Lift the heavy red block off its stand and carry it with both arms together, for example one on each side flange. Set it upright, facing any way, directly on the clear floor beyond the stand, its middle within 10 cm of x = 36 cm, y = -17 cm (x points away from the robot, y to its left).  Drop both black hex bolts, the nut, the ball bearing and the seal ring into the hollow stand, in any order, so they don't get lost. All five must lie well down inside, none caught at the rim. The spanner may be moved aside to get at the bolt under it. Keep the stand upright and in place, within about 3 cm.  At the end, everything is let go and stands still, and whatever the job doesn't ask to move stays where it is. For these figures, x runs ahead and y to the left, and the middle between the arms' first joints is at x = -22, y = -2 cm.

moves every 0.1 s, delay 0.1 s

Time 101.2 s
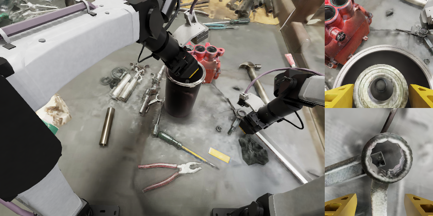C558 R586637316491599512585502553049 L522586340563572529546495411054

L494484496505499499490
L495490497503499499490
L497499499
L498505501
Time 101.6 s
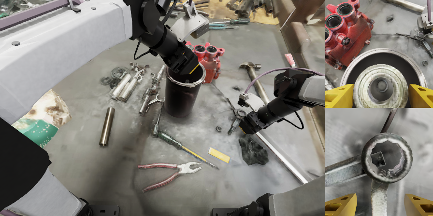C558 R586637316491599512585502553049 L521580339564570532547498412054

L499505501
L499503502
L499503502
L499503502
L499503502
L499503502
L499503502
L499503502
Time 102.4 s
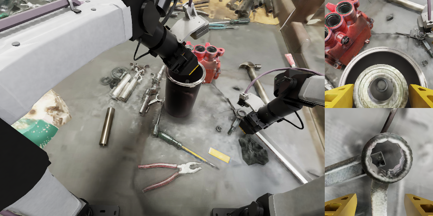C558 R586637316491599512585502553049 L521581339564570532547498412054

L499502501
hold
hold
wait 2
R500500499501500500460 L500500501499495501515
